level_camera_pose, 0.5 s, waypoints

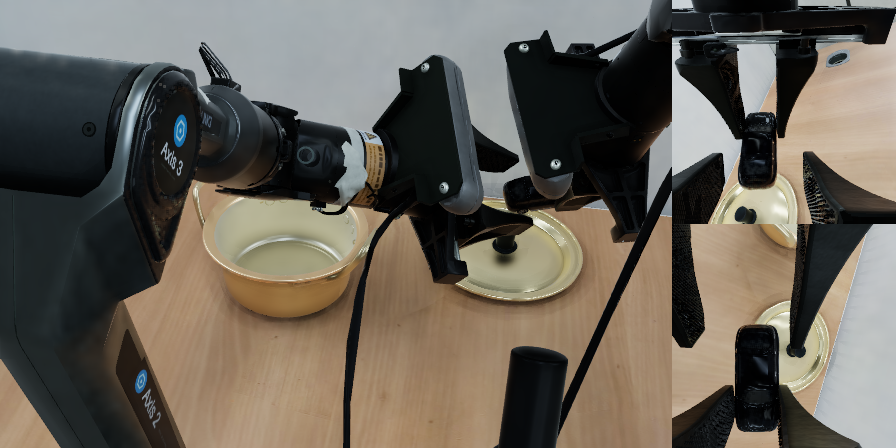R 189 401 567, -17 89 43, -11 -45 89, 29. L 141 402 554, 89 37 28, 9 45 -89, 53. Camera 590, 0 62 79, 100 0 0
R547600392483589543489455589029 L535600389589537528509545411053

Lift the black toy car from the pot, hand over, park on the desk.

R547600392483589543489455589000 L538603391588537529510545411052
